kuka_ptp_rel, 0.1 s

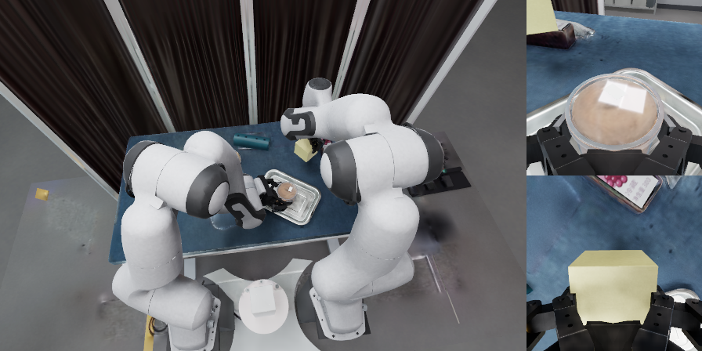R joints 7 11 -4 -129 2 141 8, 539 -228 146, 0 0 -100, -79 -62 0, 58. L joints -26 23 -7 -143 -135 132 126, 375 -122 60, 26 -83 -49, -95 -30 0, 77. Camera -118 -2 1110, 49 -3 -87, -10 -100 -2

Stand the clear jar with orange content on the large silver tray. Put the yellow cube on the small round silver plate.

R: GRIP(17.3)
L: PTP_REL {A1 0.01, A2 0.08, A3 0.03, A4 0.04, A5 -0.09, A6 -0.09, A7 0.16}
L: GRIP(85.0)
